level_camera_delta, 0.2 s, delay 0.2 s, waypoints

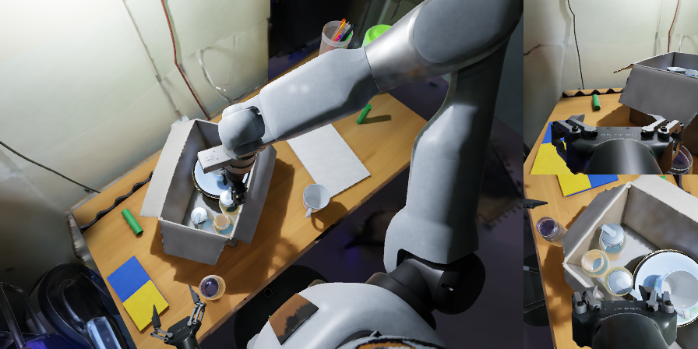R -91 737 249, -20 97 -11, -42 2 91, 71. L -248 813 -12, -48 27 84, 87 -2 50, 102. Camera 963, 0 92 39, 100 0 0

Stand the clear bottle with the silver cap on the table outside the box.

R495501501503502498499
